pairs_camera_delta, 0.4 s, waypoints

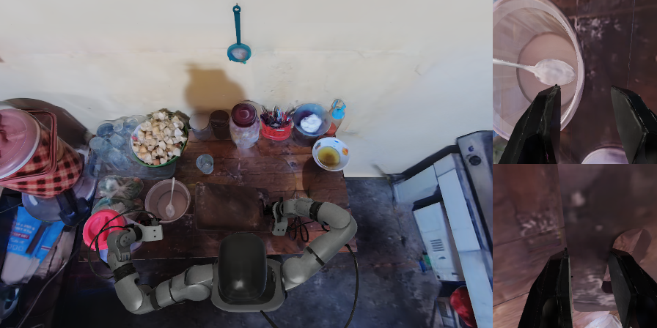R 86 191 1049, -41 24 88, -91 -13 -39, 26. L -324 230 985, 43 -4 90, 9 100 1, 37. Camera 1114, -1 -38 -92

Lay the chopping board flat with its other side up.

R: position x=-38 y=-19 z=-33 rotation rx=-10.1 ry=-26.3 rz=+12.1 grip=-26 | L: position x=+107 y=-36 z=-6 rotation rx=+22.4 ry=+12.5 rz=+5.6 grip=+6
